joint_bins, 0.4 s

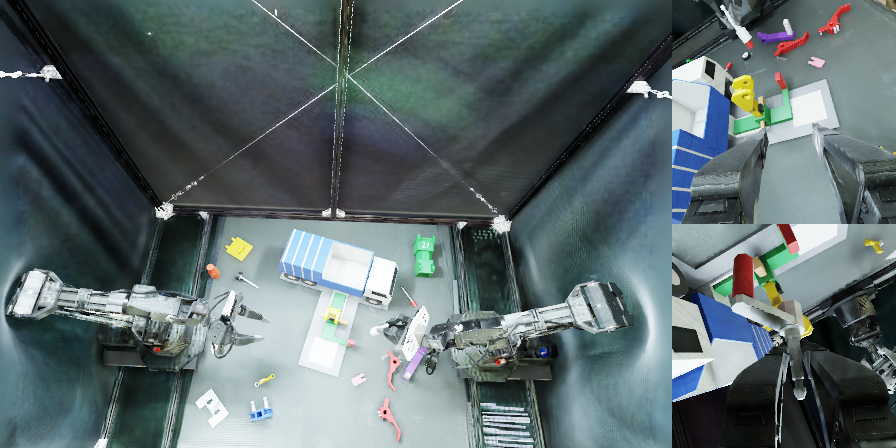R joints 9 -31 57 -49 22 -92, 11 -139 177, 17 74 -65, -81 48 34, 8. L joints -1 -47 62 -17 13 43, -13 169 226, -10 -88 -46, -89 29 -36, 36. Camera -218 11 1257, 44 -2 -90, 3 -100 3

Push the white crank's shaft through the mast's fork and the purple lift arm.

145 131 130 54 138 236 0 117 133 133 143 96 167 146
